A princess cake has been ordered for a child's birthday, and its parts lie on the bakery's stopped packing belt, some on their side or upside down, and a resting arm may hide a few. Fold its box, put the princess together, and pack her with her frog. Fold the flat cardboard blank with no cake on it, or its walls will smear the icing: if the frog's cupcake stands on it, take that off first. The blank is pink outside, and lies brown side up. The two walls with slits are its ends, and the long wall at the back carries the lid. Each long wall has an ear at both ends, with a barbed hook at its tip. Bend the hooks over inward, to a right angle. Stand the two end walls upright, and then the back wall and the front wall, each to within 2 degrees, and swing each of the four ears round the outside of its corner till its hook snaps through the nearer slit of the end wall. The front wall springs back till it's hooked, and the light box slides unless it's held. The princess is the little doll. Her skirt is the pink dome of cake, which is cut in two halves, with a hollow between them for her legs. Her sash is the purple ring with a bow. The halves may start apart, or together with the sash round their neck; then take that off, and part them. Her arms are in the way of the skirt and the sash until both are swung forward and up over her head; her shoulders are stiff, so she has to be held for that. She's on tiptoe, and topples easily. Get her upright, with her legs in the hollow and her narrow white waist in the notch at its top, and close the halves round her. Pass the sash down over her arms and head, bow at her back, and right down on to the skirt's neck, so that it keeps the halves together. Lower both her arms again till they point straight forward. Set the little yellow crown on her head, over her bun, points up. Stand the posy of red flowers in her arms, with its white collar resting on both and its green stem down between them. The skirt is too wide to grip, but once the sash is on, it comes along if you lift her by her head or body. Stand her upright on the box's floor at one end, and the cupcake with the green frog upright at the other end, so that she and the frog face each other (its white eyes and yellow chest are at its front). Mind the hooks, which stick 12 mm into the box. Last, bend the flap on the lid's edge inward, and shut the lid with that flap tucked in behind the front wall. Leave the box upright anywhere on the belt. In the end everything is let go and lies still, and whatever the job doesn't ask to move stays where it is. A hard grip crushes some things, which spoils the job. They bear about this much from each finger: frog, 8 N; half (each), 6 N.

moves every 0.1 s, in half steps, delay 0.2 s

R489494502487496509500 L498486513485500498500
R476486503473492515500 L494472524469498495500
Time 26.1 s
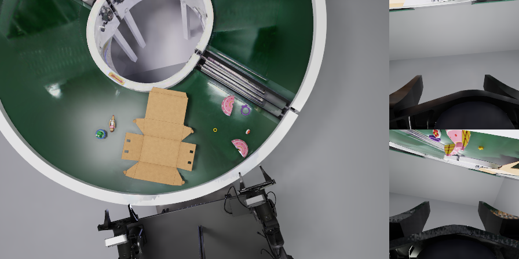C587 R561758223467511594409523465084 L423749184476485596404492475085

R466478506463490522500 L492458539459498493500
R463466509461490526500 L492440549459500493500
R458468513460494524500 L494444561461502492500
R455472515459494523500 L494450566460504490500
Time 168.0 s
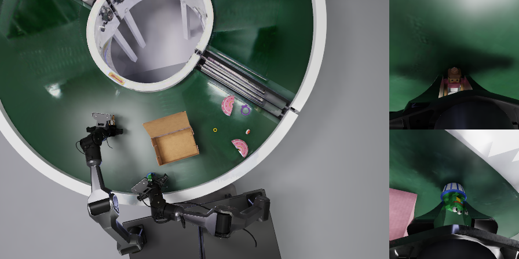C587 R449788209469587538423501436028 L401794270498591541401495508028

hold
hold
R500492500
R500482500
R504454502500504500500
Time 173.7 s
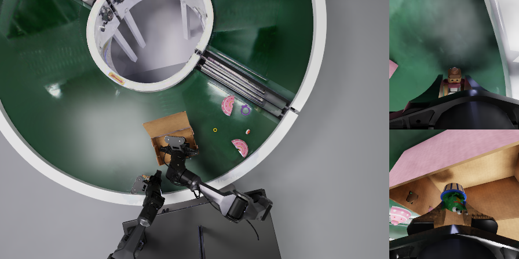C587 R486777253504588548400501508028 L451792204468593516462503408028

L481514485492502509500
L489506491494500505500
L495502494
hold
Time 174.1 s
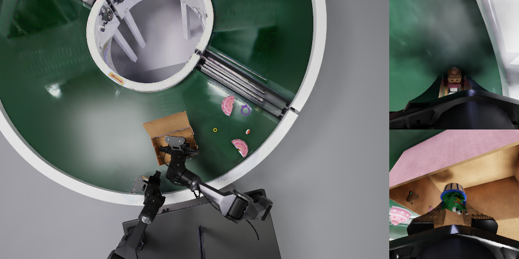C587 R486777253504588548400501508028 L449795202463592512461497408028

hold
hold
hold
R504516502500508500500
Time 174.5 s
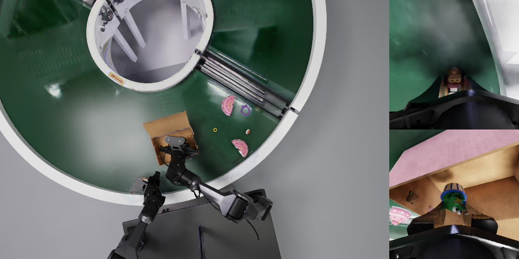C587 R486777253504588548400501508028 L448795202462592511461495408028

R507532502500516500500
R510542502500522500500
R510542502500522500500
R508534501500518500500
R511522501500510500500
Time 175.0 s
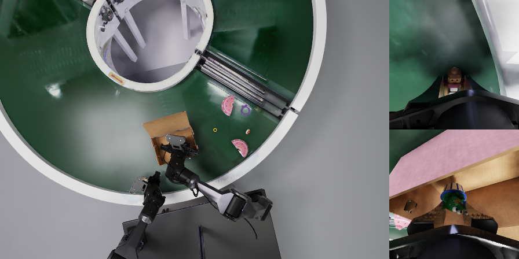C587 R487782254508588548401500516028 L448795202462592511460495408028

R515514502
R517508504
R515502505
R515500505
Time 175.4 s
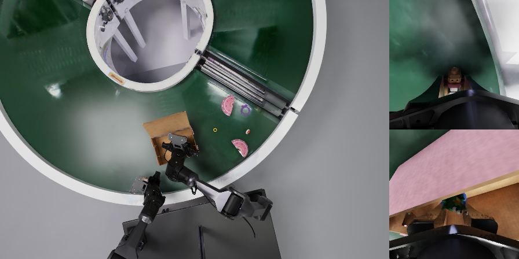C587 R489786254511588547402501522028 L448795202462592511461495408028

R515498505
R513498502
R508496501
R507496499
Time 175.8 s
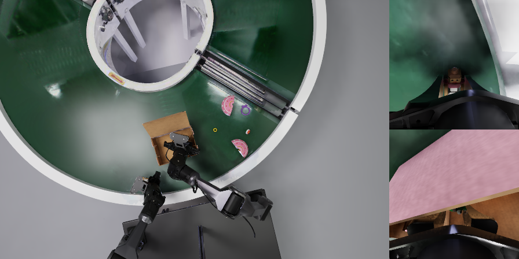C587 R490788255511588547402501521028 L448795202462592511461495408028

R507496499
R507496499
R507496499
R506496500
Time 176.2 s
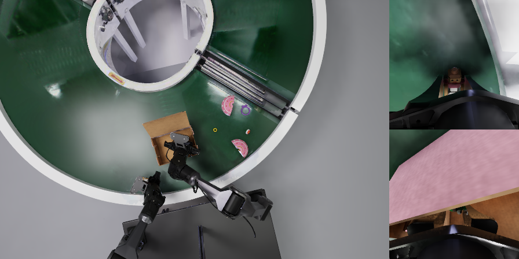C587 R491788255511588547402500521028 L448795202462592511461495408028

R504496499
hold
hold
hold
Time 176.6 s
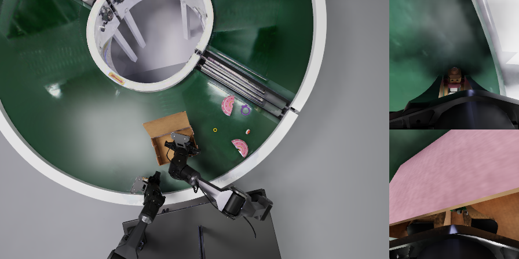C587 R491788255511588547402500522028 L448795202462592511461495408028

hold
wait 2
R500500500500500500509 L500500500500500500515
R500500500500500500509 L500500500501500502515
R500500500500500500506 L500500500501500502509
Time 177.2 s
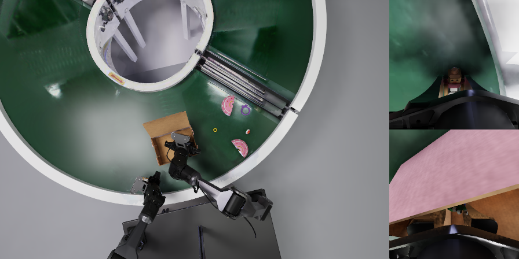C587 R491787255511587547402500522030 L448795202463592511461495408030

hold
hold
hold
R496486495 L498484501
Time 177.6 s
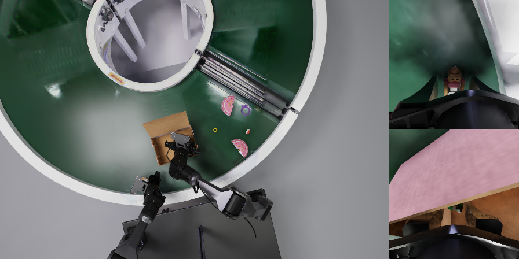C587 R491787255511587547402500522037 L448795202462592511461495408042

R493470492 L498470501
R491452489 L498442501500506500500
R490442485 L498418501500510500500
R492428478497490500500 L501394504501524502500
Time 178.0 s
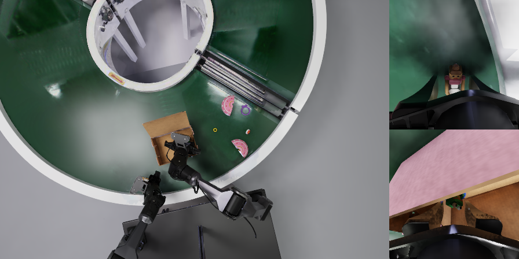C587 R491785255511587548403500523037 L448793202462592511461495408042

R496416474494482502500 L502380509503534503500
R516404476491470502500 L503374516507544502500
R533398480491464502500 L503374521511546501500
R556422483490464498507 L506398534513542499500
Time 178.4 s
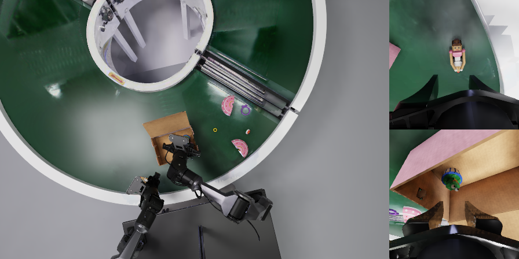C587 R490773253507587548401499517037 L449776204463591518449496414042

R573454484488468492507 L508420549511538501500
R578476483485472489500 L510436557511534501500
R548494488488480492500 L508456543510524499500
R548504488488480495506 L512474556504522502500
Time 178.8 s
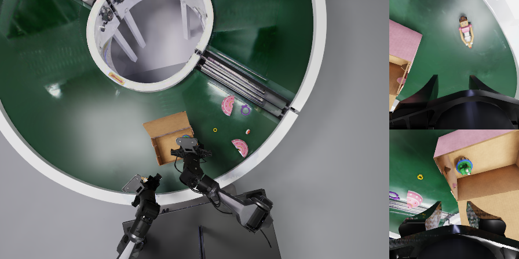C587 R500758251500589545400500500043 L451761210468590531431500428042

R556514485485476495506 L513486573501524504500
R571518484483472493500 L518486591502530506500
R545514490487478498500 L515488572504524505500
R543514492490478501506 L515494572505524503500
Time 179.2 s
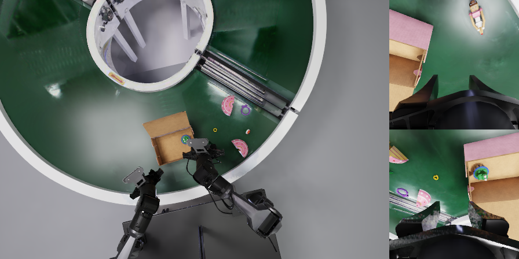C587 R513756249500592539401505489048 L452757218470589534422498437042

R547516490489474502506 L516500579507524502500
R562520489487470501500 L519502592507530502500
R539518493489476502500 L516496573510524499500
R536528493489476502506 L513506558511524498495
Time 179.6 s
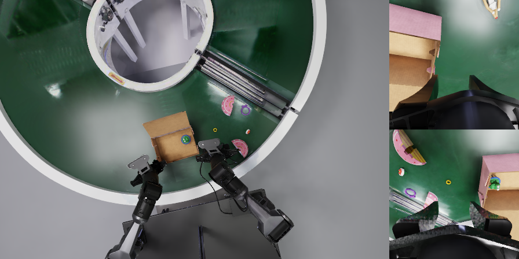C587 R525755247499594535403507478054 L454759228471589535415493448042

R540538494487474503506 L512516548513522497495
R553546491486470502500 L512528548514524495500
R530538495488476505500 L509518537513518497500
R517554498488476505507 L507512529512514495500
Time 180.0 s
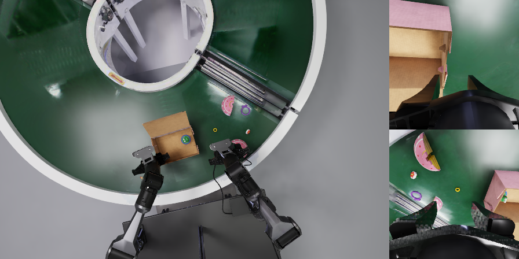C587 R536757245496595530407507465059 L456764236474589538409492459038

R508570501488476505507 L505506524513512494500
R510580502487476506500 L506508522513512494500
R500562503490482506500 L506500522513508494500
R491556505491486508505 L506496519513506494500
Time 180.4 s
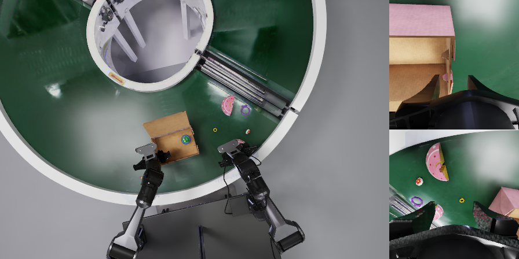C587 R545764244495597525412507453066 L457771238477589540406491466038

R486554505491488508505 L506494519513504494500
R486556505488488508500 L504494517512502495500
R484556503488490508500 L504492517512502495500
R483548504488494508500 L504488517513502494500
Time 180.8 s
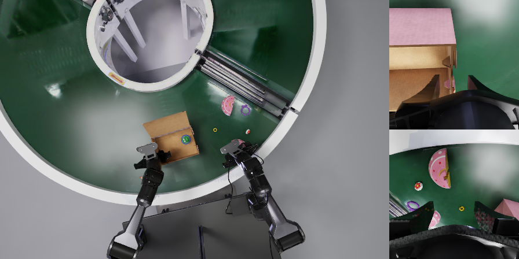C587 R548769243493597523417507445070 L457774239478589540406491468038

R481544503491496508500 L504486517513502494500
R481542503491498508500 L504488517513502494500
R483544502489498509500 L503488519513502494500
R483544502488498508500 L503490519512502495500
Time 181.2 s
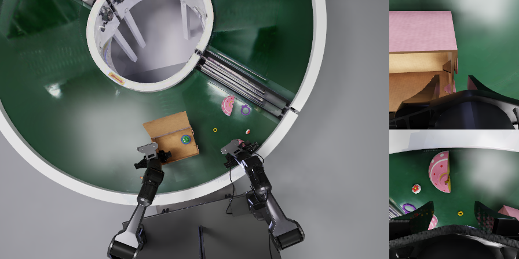C587 R549773243492597521420507441070 L457776238478589540406491468038

R483544502488498508500 L503490519512500495500
R481540503490498506500 L502488517513500494500
R481534503491500508500 L502484517513500494500
R480530501491502508500 L502480517513502494500
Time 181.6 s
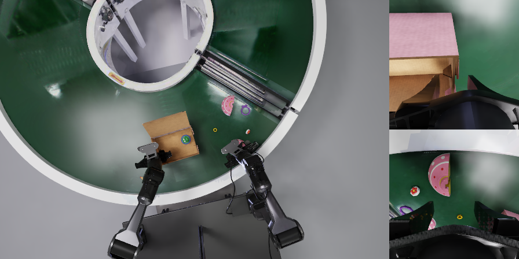C587 R549776243492598520422506438070 L457778239478589540406491468038

R480528501491504508500 L503476519514502495500
R479526500489504509500 L503476519514502495500
R477526501489504509500 L502476517512502495500
R482520500494504508500 L503476516512502495500
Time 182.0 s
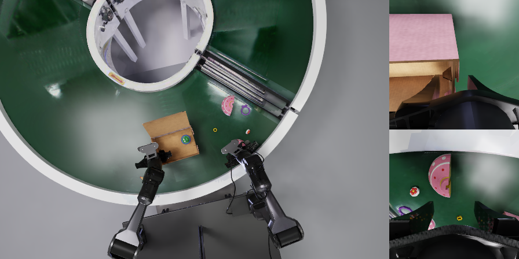C587 R549777243492598519422506437070 L457779239478589540406491468038

R489510502497502505500 L503476513512500495500
R493504501 L504480510509500495500
L502484506506500498500
L500492503
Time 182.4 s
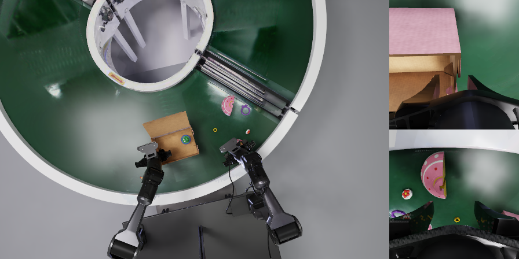C587 R547780243489598516421501438070 L457778240480588543405494468038

hold
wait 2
R527500506 L498498501
R550504512500496500500 L498496501
R567506516 L498496501500500500483
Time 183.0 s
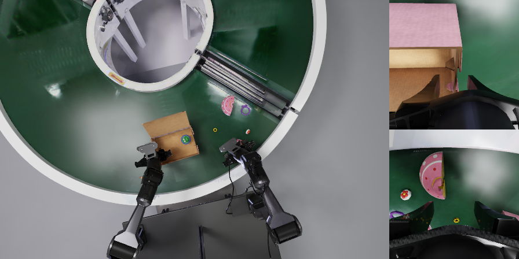C587 R547780243489598515421501438070 L457776241480587545405495468038

R573506513499494498500 L498496501500500500483
R549524508 L500498503500500500471
R524544500 L500498500500500500479
R505540496 L500500500500500500492
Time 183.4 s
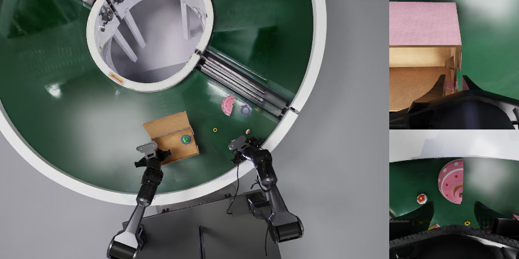C587 R557781247488598516422501437070 L457776241480587545405495468015

R500540497
R499536498
R499538498
R500526497
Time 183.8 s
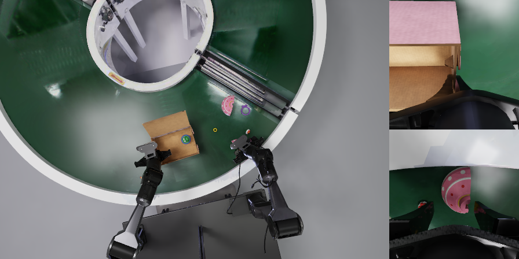C587 R559787247488598515423501436070 L457776241481587545405496468003

R500522497
R500520497
R499522496
R499520496
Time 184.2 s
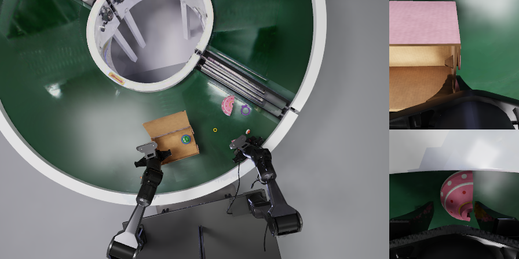C587 R559791247488598515423501436070 L457776241481587545405496468003

R499520496
R499520496
R499518496
R500512494
